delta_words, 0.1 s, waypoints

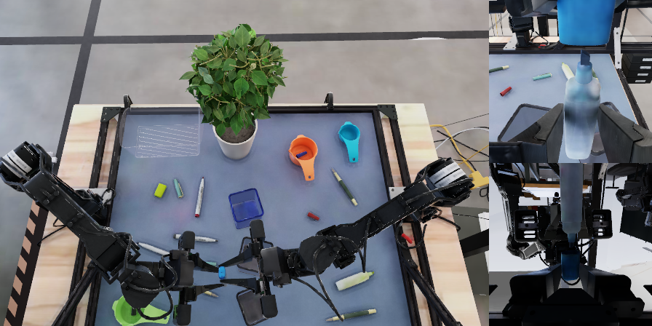R -33 735 92, -99 0 -14, 14 0 -99, 25. L -51 808 90, 94 34 1, 0 1 -100, 24. Camera 1035, 1 91 41, 100 -1 0

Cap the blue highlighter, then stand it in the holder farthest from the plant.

R right 1 down 38 tipaway 0 close 25 L left 1 down 2 near 1 tipaway 0 close 24
